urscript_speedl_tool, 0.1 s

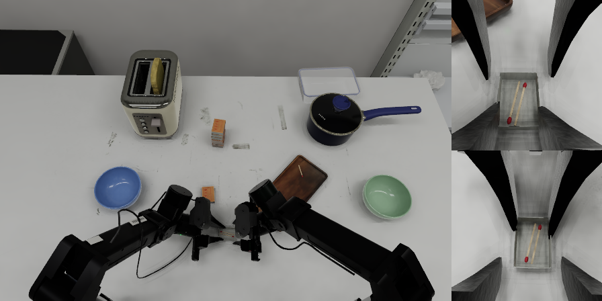R 35 880 241, -58 81 0, 1 1 100, 53. L -12 888 243, 81 58 -3, -2 -2 -100, 33. Camera 902, 0 87 50, 100 -1 0

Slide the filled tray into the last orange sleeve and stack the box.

speedl(in_tool([-0.006, -0.001, 0.014, 0.02, -0.02, -0.05]), a=5) # right
rq_move(122) # right
speedl(in_tool([0.000, 0.000, 0.000, 0.00, 0.00, 0.00]), a=5) # left
rq_move(91) # left
